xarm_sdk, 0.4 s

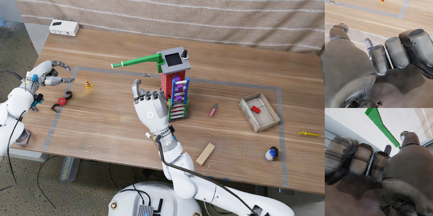R 503 62 373, 95 19 -23, -20 -18 -96, 30, tips -50 -142 234, -47 -180 234, -20 -143 134, 1 -143 131, 21 -149 124. L 618 383 224, 30 -51 -80, 82 57 -6, 43, tips -69 139 220, -68 192 221, -32 149 122, -11 151 120, 9 156 112. Camera 32 -62 1116, 47 6 -88, 12 -99 0
right.set_servo_cartesian([502.7, 62.3, 372.7, -103.5, -7.7, -77.0])
right.set_gripper_position(267)
right.move_thumb(-49.8, -142.2, 233.8)
right.move_index(-46.8, -179.8, 233.7)
right.move_middle(-20.0, -142.6, 134.5)
right.move_ring(1.0, -143.4, 131.3)
right.move_little(20.7, -148.9, 123.7)
left.set_servo_cartesian([617.6, 383.3, 224.3, -176.0, 36.2, 126.9])
left.set_gripper_position(387)
left.move_thumb(-68.6, 139.1, 220.1)
left.move_index(-67.9, 192.3, 220.5)
left.move_middle(-31.6, 148.8, 122.2)
left.move_ring(-10.7, 150.9, 119.9)
left.move_little(9.0, 156.3, 112.5)

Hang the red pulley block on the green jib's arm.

right.set_servo_cartesian([473.3, 18.6, 331.2, -113.7, -12.8, -71.9])
right.set_gripper_position(313)
right.move_thumb(-50.4, -141.2, 234.1)
right.move_index(-47.3, -181.2, 234.0)
right.move_middle(-20.0, -142.5, 134.6)
left.set_servo_cartesian([605.7, 411.6, 166.0, -175.7, 29.1, 136.6])
left.set_gripper_position(463)
left.move_thumb(-69.5, 137.1, 220.3)
left.move_index(-69.3, 195.9, 220.7)
